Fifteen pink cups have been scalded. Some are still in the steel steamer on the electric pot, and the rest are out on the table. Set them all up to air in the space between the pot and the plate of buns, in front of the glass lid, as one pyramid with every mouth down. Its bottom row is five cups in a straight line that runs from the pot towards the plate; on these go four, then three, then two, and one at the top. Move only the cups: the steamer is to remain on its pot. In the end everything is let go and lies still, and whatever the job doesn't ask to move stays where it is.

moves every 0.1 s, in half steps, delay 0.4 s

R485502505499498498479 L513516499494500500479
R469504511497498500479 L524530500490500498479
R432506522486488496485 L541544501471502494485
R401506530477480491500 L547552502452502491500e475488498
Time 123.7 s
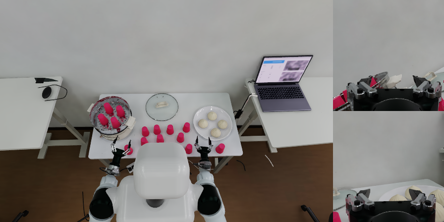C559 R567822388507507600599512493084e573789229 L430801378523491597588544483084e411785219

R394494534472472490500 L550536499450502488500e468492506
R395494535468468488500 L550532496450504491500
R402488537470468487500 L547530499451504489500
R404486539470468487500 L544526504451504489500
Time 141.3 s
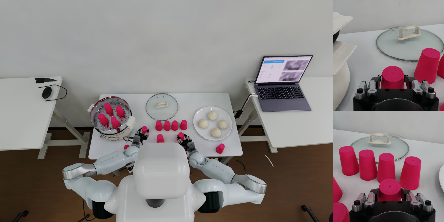C559 R528844400472553580594500533047e614770287 L458842414516553583598499481048e374773306

R504458505 L500458503
R504476502 L501474502
R503488503 L501488502
R504496502
R501496502
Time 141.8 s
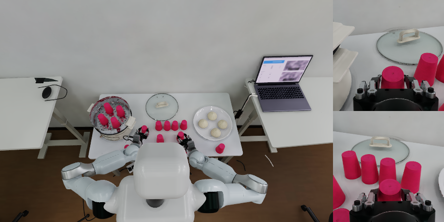C559 R527838400472554580594500533047e615768288 L458837414516553583598499481048e373771306

R501496502
R501496502
hold
hold
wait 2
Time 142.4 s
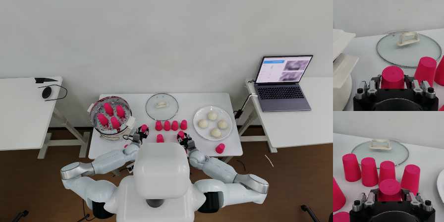C559 R527836400472553580594500533047e616767288 L458835414516553583598499481048e372771306

R497484508 L506498510
R490468516 L514496522
R473426539503498500490 L531496548500502500490
R461398555501494502490 L541498565500506500490
R437396586505494503490 L537516555
R427412605505494503490 L524534537
R424458598503496503490 L515542514
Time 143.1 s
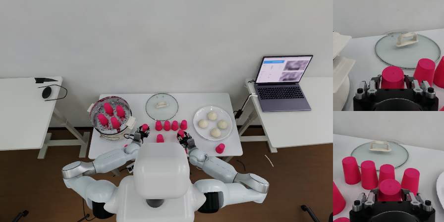C559 R526833402473555579594500533047e615767290 L461835417517553583598499480048e374772308

R434486589504496505490 L507536505
R455520549 L500526500
R477534520 L503518500e508514493
R490532501 L503508500500500500516e506512492
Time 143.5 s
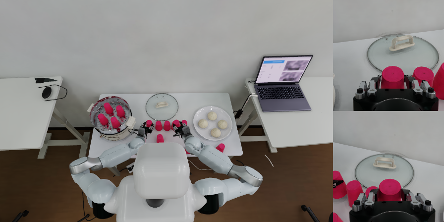C559 R516818417470555578593499536047e610771300 L467838426519553583598499478048e381775314

R495524497 L502506499500500500516
R495514497499500498516 L502502499500500500512
R496510498500500500516e501496507
R496508498500500500512e502494506
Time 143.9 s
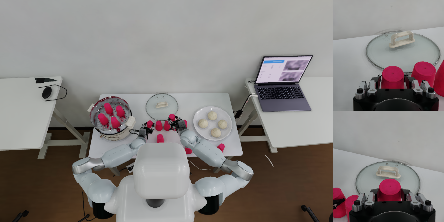C559 R510820426468553579593500538047e603776308 L468842426519553583598500478048e383777314

R502506499
hold
R500504497
hold
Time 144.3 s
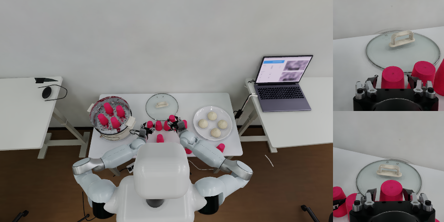C559 R509822426468553579593500538059e602777308 L468842426519553583598500478061e383778314

L496490490
L494478478
R504488489 L488454444
R507476481 L485438415
R506458455 L479444388500506500500
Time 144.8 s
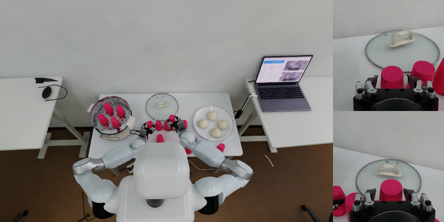C559 R509822426468553579593500538061e603776308 L468842426519553583598500478061e382777313

R505448435 L476458372499508498500
R479482409500490500500e536472466 L458476367499506498500e430454404
R460520397500482500500e529480464 L454482368500508497500e433444399
R451560386497476500500 L435488376499506498500
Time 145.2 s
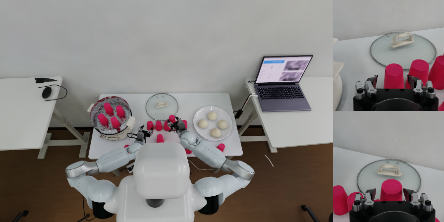C559 R510819423469553579593500537061e605775307 L464834414518553583598500479061e375773306

R446572386497474500500 L422490385497506500500
R453574397496480498500 L411498397498508501500
R458562412496484498500 L400504407500506500500
R467540438497488500500 L402512424498504501500
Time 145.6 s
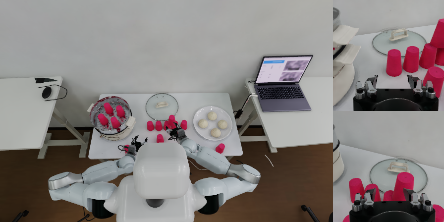C559 R505817407462552577590500544061e610771301 L455829389522552582597500474061e361762290

R477526459498494501500 L412516439
R487510482 L437512462
R492506491 L458510476
R496500498 L482504489
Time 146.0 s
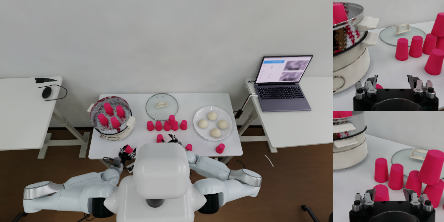C559 R497829389453553570583499556061e611771296 L436828370526552582596499470061e351740276

L492502494
hold
hold
hold
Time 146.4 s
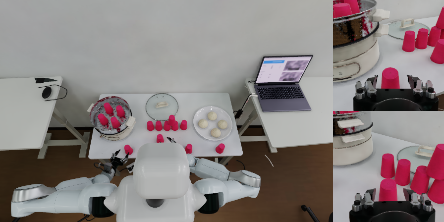C559 R495831385452553569582500557061e611772295 L425830364526553581595500470061e349728271

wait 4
R495510507 L504510507
R492520512 L505520515
R478540530 L507542536
R467552544 L510554555
R464546547 L511548559
R464532544 L509536553
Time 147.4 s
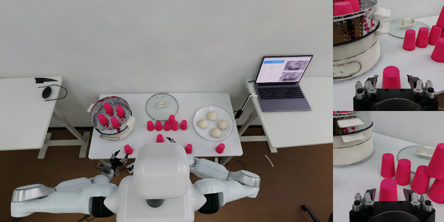C559 R494832386452553570582500557061e610774295 L425831363526553581595500470061e350730272

R474516531501498502495 L504520539500500500495
R481508521501498502495 L503512524500500500495
R492502509500500500477 L498504513501500502477
R497498505500500500479 L501502507500500500479
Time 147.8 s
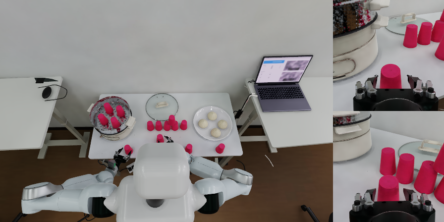C559 R489842393452554569582500557061e604780299 L428840372526553581595500469061e351741275

R497496503500500500486 L497500505500500500486
R498496501500500500490 L498500504500500500491
R500496503500500500490 L498500504500500500491
R500496503500500500490 L497500503500500500491
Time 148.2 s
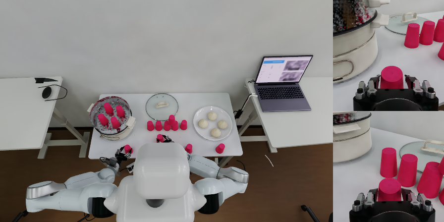C559 R486844396452553569582500557049e600782302 L429842376526553581595499469050e352744277

R500480503 L497484503
R498464501 L497468503
R501456504 L503458503
R504460505 L504460502
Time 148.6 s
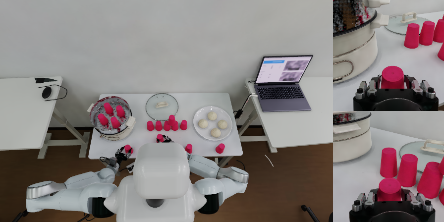C559 R486844396452554569582500557047e600782302 L429842376527553580595499469047e352744277

R505476503 L503476500
R504490505e501502492 L503488500
R505500503e501504492 L503496500
hold
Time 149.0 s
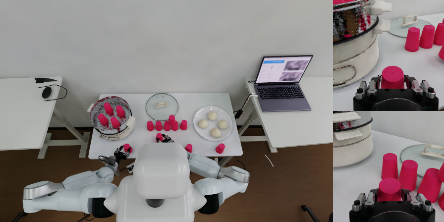C559 R486838396451554569582500558047e601781302 L428837376527553580595499469047e351741276

hold
hold
hold
hold
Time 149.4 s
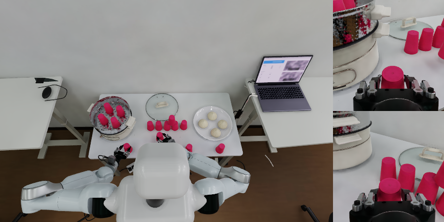C559 R486836397452553569582500557047e602781302 L429835376527553580595499469047e351739276

hold
R510484502 L517494507
R518466503 L530486513
R542424509501506502490 L574466534502506499490
R560392514503512500490 L600454548502510499490
R572368522504516499490 L622438564503516497490
R573364524503516500490 L621436569503518497490
R581368538503518500490 L619434579503518497490
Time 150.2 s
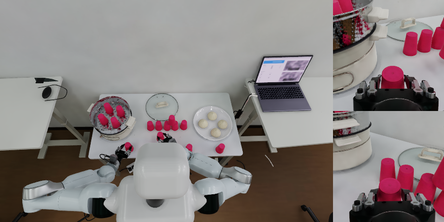C559 R488832396452554569582501557047e604779301 L433834378526554580595500469047e352742278

R589376550504520499490 L616436582503518497490e548574570
R597422575504520499490 L610446593503518497490e557572578
R601466592504518499490 L605458597502516499490
R594540593500518497490e508480512 L599474608503514500490
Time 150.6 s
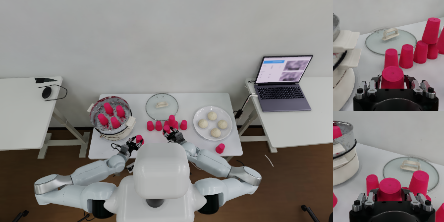C559 R502809400459554573588501548047e611771299 L455824390535554577591500459047e357753287

R576582588502518499490e490506516 L599484610502514499490
R546608558500514497490 L577510598500510500490
R520606538499508498490 L561526582
R495584512 L534542545
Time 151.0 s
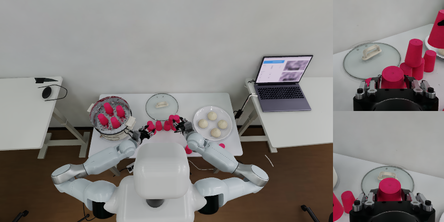C559 R519798414469553579593501536047e615765300 L478815407545553572585499447047e368766303

R491560502 L520542517e521502521
R490532498 L507532502e505494512
R493524495 L506520500
R496510498498500501515 L504508502500502500516
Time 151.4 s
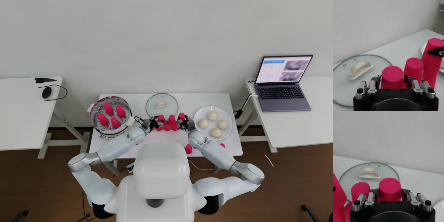C559 R528816426476552582596499528047e612768302 L493816424549553569582499442047e381771319

R497506497498500501515 L503506500500502500516
R499502498500500500512 L502504499500500500513
hold
hold
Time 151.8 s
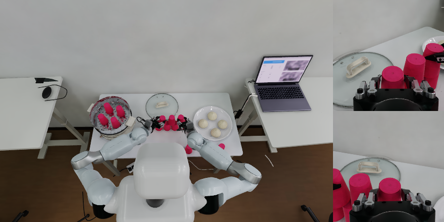C559 R527822426476553582596500528048e610770302 L494821425549553569582499442048e383771321

hold
hold
R501492489 L495488491
R503482479 L488472484
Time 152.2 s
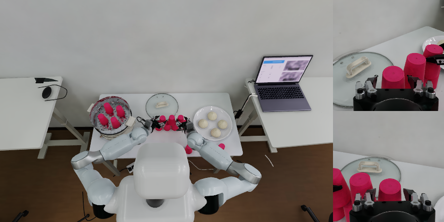C559 R527822426476553581596500528060e610770302 L494821425549553569582500442062e383771321

R505466445 L460442469
R508456421 L436420457500496500500
R498482394499492498500 L402418463498488501500
R492512377499486498500 L389428467497484503500e427438444
R487542369497482497500 L373440473495478504500e431432438
R482556367497480497500e528458438 L373442475495476504500
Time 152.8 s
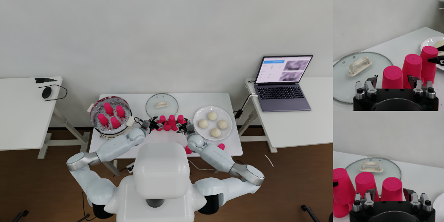C559 R527818419476553582596500528060e613767298 L489814420549554569582499443062e377768318

R482560370496480498500e524464445 L371450477495476504500
R482562367493480498500 L366460476495474504500
R485554386495484497500 L363470476494474505500
R487544403496488498500 L364472475494474505500
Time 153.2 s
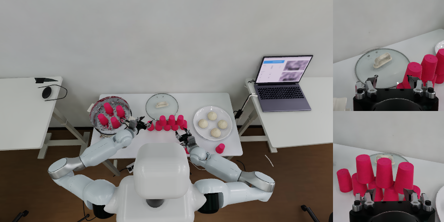C559 R523818397468551580593500537060e620759288 L465802414538557573589498454062e364756306

R490530434497494500500 L361478475495474504500
R495522454 L361486475494476502500
R497508479 L377496477494482502500
R499502490 L391498484497484503500
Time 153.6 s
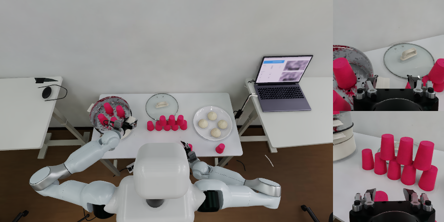C559 R519828375459552575588500548060e624753281 L438795410523562575596499472062e354743292

R500498500 L421502489497488503500
L448502492498494501500
L478502496
L487502498
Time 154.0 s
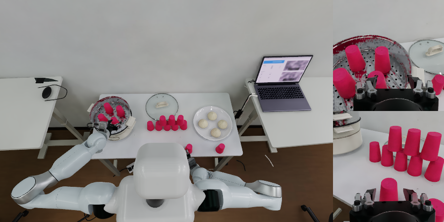C559 R518831367458553573587500550060e624752279 L413793405511564576599500486062e350730278

hold
hold
hold
R495510507 L500512506
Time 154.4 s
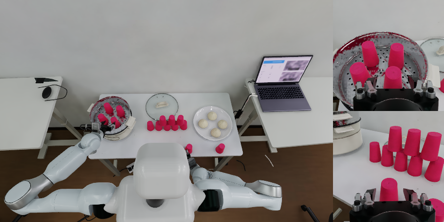C559 R518831367458553573587500550060e624752279 L404793404507565576599500490062e349725273

R492520515 L502522511
R481540535 L506548529
R471554552 L508564543
R468546554 L507562544
R465532549 L503548543
R474518534501498502495 L498528531500498500494
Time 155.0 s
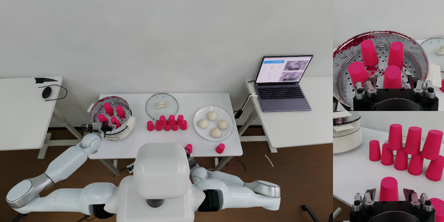C559 R517834369458554573587500550060e623755279 L405796406508565576599501490062e350728275

R483512523501498502495 L500518518498500501494
R494506511500500500477 L498506510498500501477
R495502504500500500479 L500500506500500500480
R498500501500500500486 L498498501500500500486
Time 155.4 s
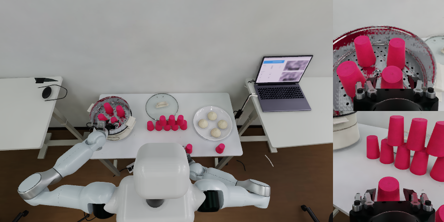C559 R512843378458554573587500550060e617766282 L406807414507565576599500490061e351737283

R498500501500500500490 L500498500500500500490
R497500500500500500490 L500498500500500500490
R497500500501500502490 L500498500500500500490
R497484500 L500484500
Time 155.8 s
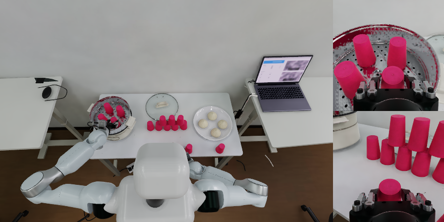C559 R511844380457553573586500550047e616768283 L406808415507566575600501490048e352739285

R500468500 L500468500
R501458502 L500440503
R504460505 L500420503
R504476505 L501430504
R503488503 L501450504
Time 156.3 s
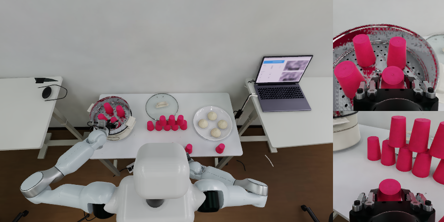C559 R510842379457553573586500551047e616768283 L406807415507566575600501490048e352738285

R504496502 L503480500
R503498503 L498490501
R503498503
hold
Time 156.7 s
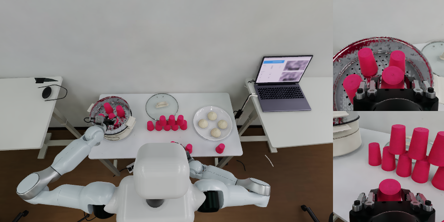C559 R510837379457553573586501551047e617766283 L406795416507566575600501490048e351735284

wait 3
R501498502 L515492502
R500496503 L528484505
R498492504 L567464510502508499490
R498492504 L594452514502514499490
R498490504 L622456518502520499490
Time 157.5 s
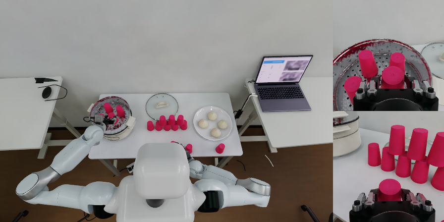C559 R511836380457553573586500550047e618765283 L406793416507566575600501490048e351735284

R498490504 L632466521502524499490
R498488507 L637486521500528497490e532520586
R498490507 L635498521499528498490e535512586
R498486507 L627524522498526501490
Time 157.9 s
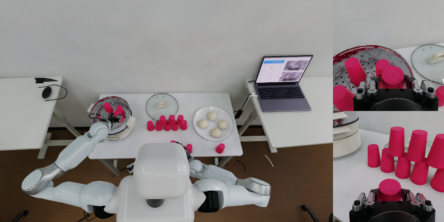C559 R511835380457553573586500550047e618765284 L419787417511566574599501484048e353739291

R497484508 L626540520500526500490
R496474514 L608576515497526500490
R496468517500502500490 L591596513497526500490e535510552
R494462521 L570616511496520501490e530504543
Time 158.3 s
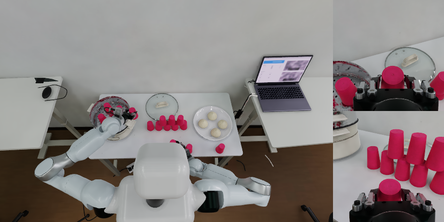C559 R510833382457553573586500550047e618765284 L447785421526566571594500466048e359744307

R494462521 L556620510497518503490
R493460522 L543604507498512501490
R493460522502502499490 L530590503498506501490
R488422545502504499490 L520562501e517504520
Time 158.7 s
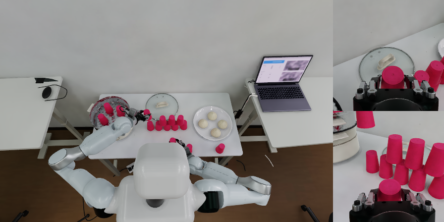C559 R510829384458554573587500550047e618765285 L468799424539566565586500449048e368750319

R479384564501506502490 L511544501e511492519
R471360589507506505490 L503524503
R468366594507504505490 L500516503
R465400615505506503490 L501508502500500500515
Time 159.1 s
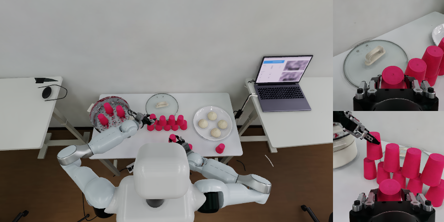C559 R510822388460555573587499548047e617765288 L477817425543566561581500442048e373753324

R464428635505506503490 L501504502500500500515
R463470619e448506598 L503502500499500498512e502480511
R468496597e465486581 Le501478513
R482524553 L493488495
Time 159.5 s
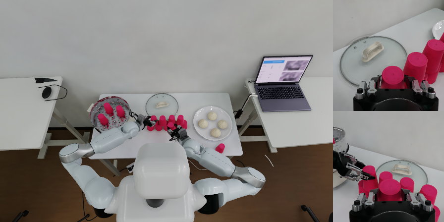C559 R507801404463555575589499545047e612769300 L478822425543567561581500442049e374752326

R491530523 L488476486
R493530501e505482515 L468446469500498500500
R496524498e509474516 L453418461
R503512500499500496515 L429404467502490499500
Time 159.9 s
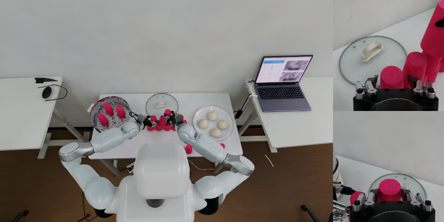C559 R502796424464553577590500543047e603771315 L478822425544567560581500442061e373750326

R505502503500502497515 L414404477500484497500e445434439
R500502500500500500512 L396424481500480497500e447438430
R496504498e509474513 L382440486502478499500
R504494486e521464509 L375466481500476497500
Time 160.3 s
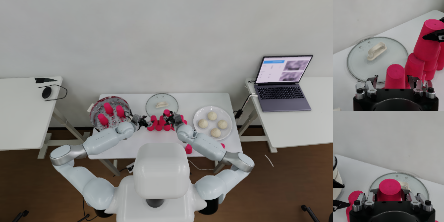C559 R500801426464553577590500543048e603768318 L469811420542567561583500444061e366744319

R519478479 L372476484500474497500
R536468444 L369486484500474497500
R553472417 L369490484500472497500
R574516399497504500500 L368492482500472497500
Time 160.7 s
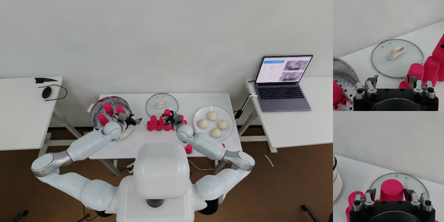C559 R500801426464553577590500543060e605766318 L447797416533566567590500456061e356734305

R586554391497506500500 L371490482500474497500
R589586386496506498500 L369494484499476496500
R590596384495504497500 L365498485499476496500
R590600384493504495500 L379502489500478497500
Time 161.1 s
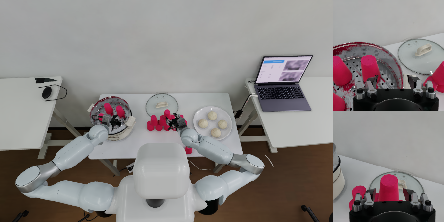C559 R507795415463552577590500543060e613758311 L420794414520566573596500474061e351728288

R590598384492506497500 L397506489500482497500
R589598383492506497500 L434508491500490497500
R589596383493506498500 L452506494500494497500
R580590394493504498500 L482504497
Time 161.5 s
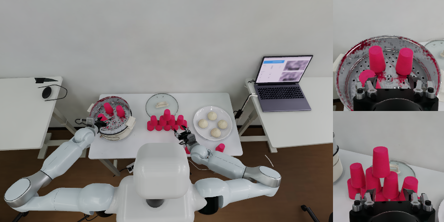C559 R522806396466550579592500540060e624747292 L394792411509566575599499489061e349723275

R573582404492504497500 L490504498
R552558431495504497500 L502504499
R535540451 L502504499
R516520476
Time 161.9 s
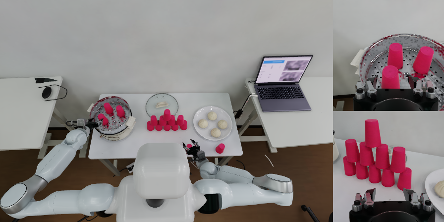C559 R538821376468550580593500537060e628734282 L381793409505566575600499494061e349721269

R508512488
R503506495
R503504495
R503504495
